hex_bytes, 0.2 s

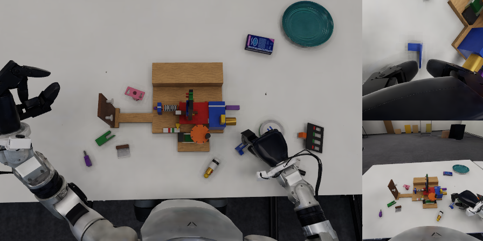R 204 790 103, -35 92 17, -61 -36 71, 12, tips -19 70 118, -18 98 117, -53 46 56. L -235 443 177, 80 15 57, -17 -87 47, 20, tips 7 69 123, 12 105 121, 51 52 62. Camera 832, 0 98 22, 100 0 0

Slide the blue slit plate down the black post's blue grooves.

7DF7E983D78992A810E3A800800800800800800800800800800800800800800800B94800800800800800800800800800
